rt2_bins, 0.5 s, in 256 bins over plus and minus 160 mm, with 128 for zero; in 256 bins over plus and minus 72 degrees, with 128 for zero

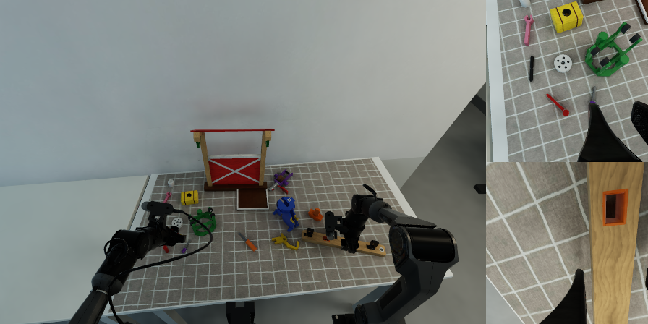R 262 -339 36, 0 -1 -100, 97 -26 0, 52. L 267 251 165, 51 -13 -85, -24 -97 0, 34. Camera -101 43 889, 67 -4 -75, -6 -100 0

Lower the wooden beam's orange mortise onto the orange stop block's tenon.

0 128 128 116 128 128 128 122 128 128 128 128 128 128 170
